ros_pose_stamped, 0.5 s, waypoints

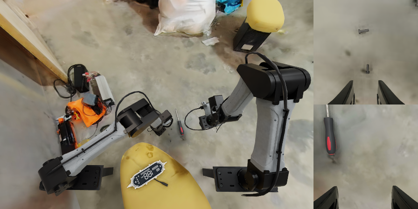R 265 -272 221, 14 4 -99, 21 -98 -1, 57. L 265 -1 49, 6 -6 -100, -75 -67 0, 25. Camera 50 2 997, 39 1 -92, 1 -100 0
right_pose: {position: {x: 0.2652, y: -0.2716, z: 0.2215}, orientation: {x: -0.992, y: -0.107, z: -0.071, w: 0.012}}
right_gripper: {position: 0.0566}
left_pose: {position: {x: 0.2645, y: -0.0005, z: 0.0485}, orientation: {x: 0.912, y: -0.408, z: 0.041, w: 0.016}}
left_gripper: {position: 0.0250}

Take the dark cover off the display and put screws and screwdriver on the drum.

right_gripper: {position: 0.0578}
left_pose: {position: {x: 0.2647, y: -0.0035, z: 0.0121}, orientation: {x: 0.912, y: -0.407, z: 0.043, w: 0.017}}
left_gripper: {position: 0.0245}
